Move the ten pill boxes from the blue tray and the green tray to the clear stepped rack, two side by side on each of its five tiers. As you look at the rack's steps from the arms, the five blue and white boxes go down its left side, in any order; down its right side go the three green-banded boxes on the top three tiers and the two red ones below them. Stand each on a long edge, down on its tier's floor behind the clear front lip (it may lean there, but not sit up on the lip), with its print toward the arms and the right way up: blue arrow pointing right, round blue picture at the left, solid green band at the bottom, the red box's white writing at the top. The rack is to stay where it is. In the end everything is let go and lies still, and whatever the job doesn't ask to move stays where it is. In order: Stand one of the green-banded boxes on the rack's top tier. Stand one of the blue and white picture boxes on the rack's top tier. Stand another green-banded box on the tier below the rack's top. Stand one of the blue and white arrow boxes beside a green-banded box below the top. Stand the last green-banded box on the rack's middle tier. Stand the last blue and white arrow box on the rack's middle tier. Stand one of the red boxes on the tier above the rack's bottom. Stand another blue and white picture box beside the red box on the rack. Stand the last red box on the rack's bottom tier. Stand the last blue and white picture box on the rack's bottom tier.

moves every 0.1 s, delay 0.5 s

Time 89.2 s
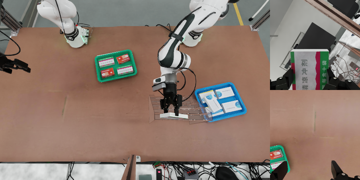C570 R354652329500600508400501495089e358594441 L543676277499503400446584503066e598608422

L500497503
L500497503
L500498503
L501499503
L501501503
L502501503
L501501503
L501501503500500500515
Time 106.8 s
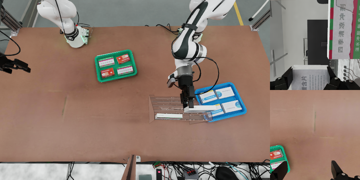C570 R354652329500600508400501495089e358594441 L563668285499500400499600500069e607599433

L498515491
L494516494501500503490
L492515496500500505490
L492510497500500505490
L496506497499499509490
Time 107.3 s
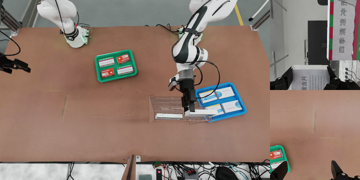C570 R354652329500600508400501495089e358594441 L564669280497499400499600499069e606601430

L501504497500499514490
L506502497500499517490
L510502497500499518490
L509501497499499514490
L510502498499499514490
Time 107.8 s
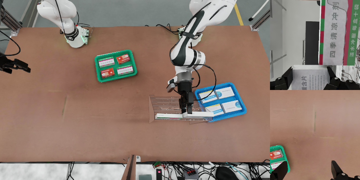C570 R354652329500600508400501495089e358594441 L562674279497501400495600501069e605602427

L510502499500499515490
L509503500500499513490
L507502501500499509490
L505502502500499504490
L503502502
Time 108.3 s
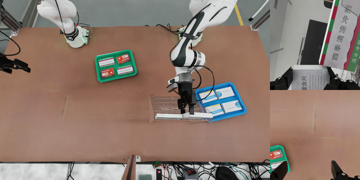C570 R354652329500600508400501495089e358594441 L564674278497500400476597501069e605603427

L503502502
L503502502
L503502502
L503502502
L503502502
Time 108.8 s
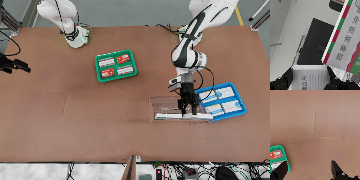C570 R354652329500600508400501495089e358594441 L566674278497500400463593501069e605603426

L503502502
L502501502
hold
hold
hold
hold
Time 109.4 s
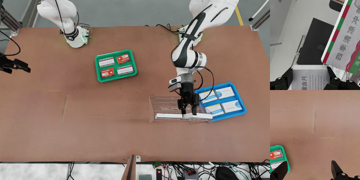C570 R354652329500600508400501495089e358594441 L566675278498500400463593501069e606603426

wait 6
L501499500500500500515
L501499500500500500515
L501499500500500500515
L501499500500500500512
hold
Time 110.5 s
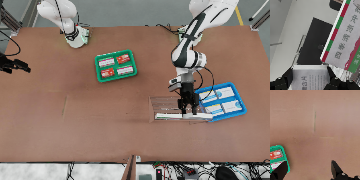C570 R354652329500600508400501495089e358594441 L566675278498500400463593500069e606603426

hold
hold
hold
hold
hold
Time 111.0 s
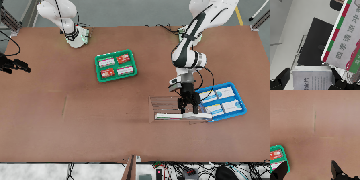C570 R354652329500600508400501495089e358594441 L566675278498499400463593500084e606603426

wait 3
L500500505
L501500509
L501500515
L501500522
L497499533
L493498543
L481500558504500500500
L472502570509499500500
L460507581516498498500
L451512587521498497500
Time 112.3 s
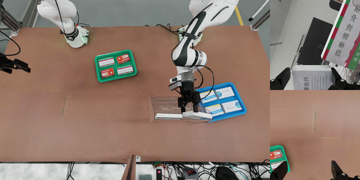C570 R354652329500600508400501495089e358594441 L567675281498500400463593501083e607601428

L445516586525499496500
L442520583527500496500
L441525577530500496500
L440529572531500496500
L439533567532500496500
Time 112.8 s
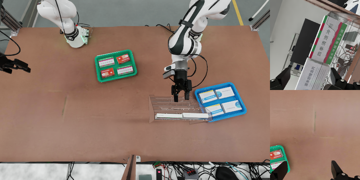C570 R354652329500600508400501495089e358594441 L557680301497513401463592513083e608597439

L437535564533501496500
L433537561533502496500
L428539558534503497500
L424546556535503496500
L422552555535502495500
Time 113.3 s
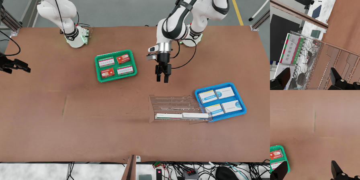C570 R354652329500600508400501495089e358594441 L534689332498550413466582547083e608593451

L420557554535502495500
L417561555535502495500
L420560552532503496500
L424559548530503496500
L433555542526502497500
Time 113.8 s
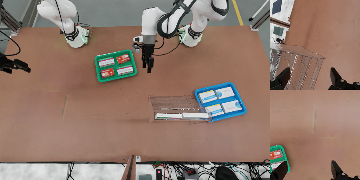C570 R354652329500600508400501495089e358594441 L512700357498581441470556577083e603595450

L440551538523502497500
L450545532519501497500
L457540529517501498500
L466534525514501498500
L472531521512501498500
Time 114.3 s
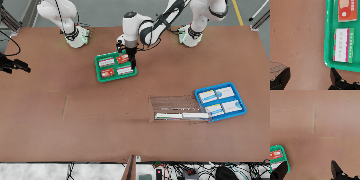C570 R354652329500600508400501495089e358594441 L486717377499596474473525593083e588604436

L480526517510501498500
L485523515508501498500
L489518513507501498500
L491515512506501498500
L493512511506501498500
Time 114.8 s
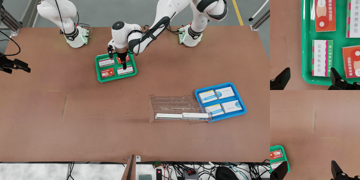C570 R354652329500600508400501495089e358594441 L472731385499599490474510596083e577616426

L493510511506501498500
L494509511506501498500
L494509511506501498500
L494509511506501498500
L495509511506501498500
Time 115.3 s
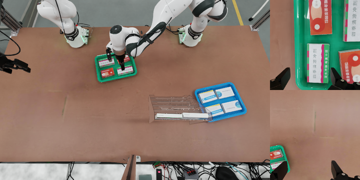C570 R354652329500600508400501495089e358594441 L469736387500600493474507596083e574621424

L495509512506501498500
L495510512506501498500
L495510512506501498500
L495510512506501498500
L495509512505501498500
L495509512505501498500
L495508509505501498500
L495507508504500498500
L496506506504500498500
L496506506504500499500
L496505507503501499500
L497505507503501499500
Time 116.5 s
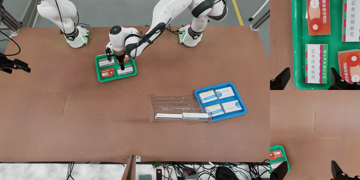C570 R354652329500600508400501495089e358594441 L468737388500600494475505597083e573621424

L497505507503501499500
L497505507503500499500
L497505507503500499500
L497505507503500499500
L497505507503500499500
L497505507503500499500
L497505506503501499500
L497504503
L498503501
hold
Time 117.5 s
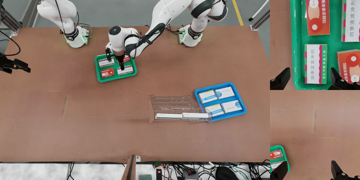C570 R354652329500600508400501495089e358594441 L468737388500600495475505597083e572622424

hold
hold
hold
L500513500501500500507
L500526500501500500507
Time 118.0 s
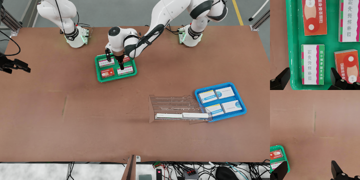C570 R354652329500600508400501495089e358594441 L467738389501600498475503597083e572623423

L500536500502500500507
L499541498
L497539496
L497533495
L496522495498501502500
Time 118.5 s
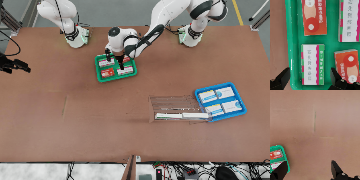C570 R354652329500600508400501495089e358594441 L467739390501600498475502597086e571624423

L496516494497501502500
L497512494497502502500
L498510493496502502500
L498510493496501501500
L498511493496501501500
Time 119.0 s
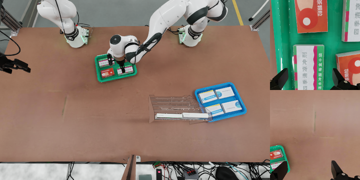C570 R354652329500600508400501495089e358594441 L468753391502600503474498597090e569630420

L498511493496501501500
L498512493496501501500
L498512493496501501500
L498509493496501501500
L497506493496501502500
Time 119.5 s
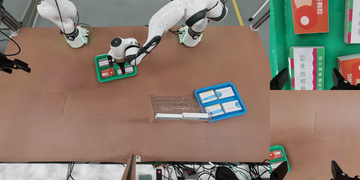C570 R354652329500600508400501495089e358594441 L468757391501600504475497597090e567632419

L497504492495502502500
L498502492495502501500
L499502492495502501500
L499502492495502501500
L499502492495502501500
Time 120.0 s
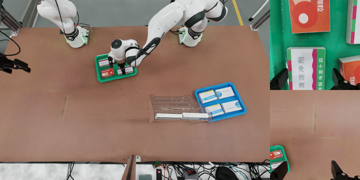C570 R354652329500600508400501495089e358594441 L468760391502600504474496597090e567634419

L499502492495502501500
L499501492495502501500
L499501494496501501500
L500501497
L501501499
L501501499
L501501499
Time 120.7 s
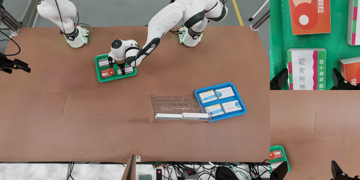C570 R354652329500600508400501495089e358594441 L468760390501600503476497597090e566634418

L501501499
L501501499
L502501499
L502501499
L502501500
L502501500
L502501501
L502501501500498500460
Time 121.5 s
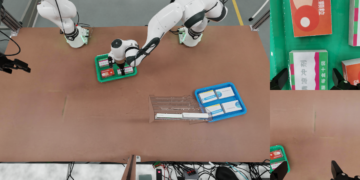C570 R354652329500600508400501495089e358594441 L467760390500600501477499597090e566634419

L502500501500498500460
L502500501500498500460
L502500501500498500460
L502501501500498500460
L502501501500499500460
L502500501500499500460
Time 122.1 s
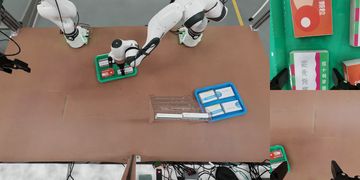C570 R354652329500600508400501495089e358594441 L467761389500600501477499597081e566634419

L502500501
L502500501
L502500501
L502500501
L502500501
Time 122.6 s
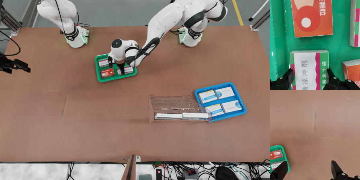C570 R354652329500600508400501495089e358594441 L467761389500600501476500597066e566635419

L502500501
L503496501
L503493501
L505481499
L506470497
L513452491496499499490
L521438485492498499490
L536424474485497498490
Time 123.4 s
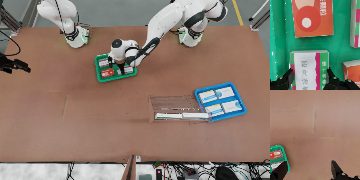C570 R354652329500600508400501495089e358594441 L467761389500600500476500597066e566634419

L548416466479496498490
L560416457474494498490
L566419453471493498490
L568425451468493500490
L567432451467493501490
L566438452466493502490
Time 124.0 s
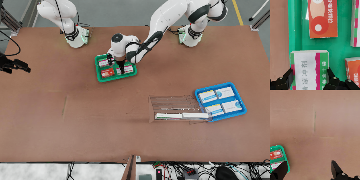C570 R354652329500600508400501495089e358594441 L468746383498600491474508596066e571626422

L564441453465494503490
L563443452465495505490
L561445451465495506490
L561446449465496507490
L561447446465496507490
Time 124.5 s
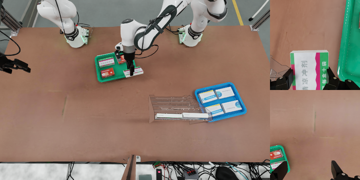C570 R354652329500600508400501495089e358594441 L488720362501588453466545583066e584607434

L562448443465496507490
L562448441465496507490
L558452441468497507490
L555456442471497507490
L547462446476497506490
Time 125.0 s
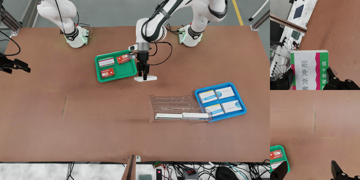C570 R354652329500600508400501495089e358594441 L510702341500557418458575552066e594599442

L541467449479497504490
L531476454484498503490
L523483457487498502490
L515488460491498501490
L509489462494498501490
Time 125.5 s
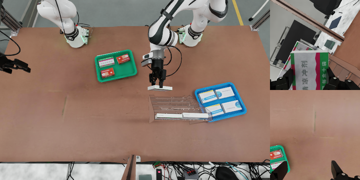C570 R354652329500600508400501495089e358594441 L531688319498519402450585517066e598598441

L505491467496498500490
L503492471497499500490
L501493476
L500493480
L500493483
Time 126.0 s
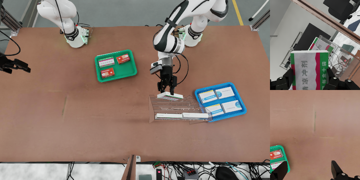C570 R354652329500600508400501495089e358594441 L542683306499504400447585504066e599599437

L500493486
L500492487
L501492488
L501492488
L501492488
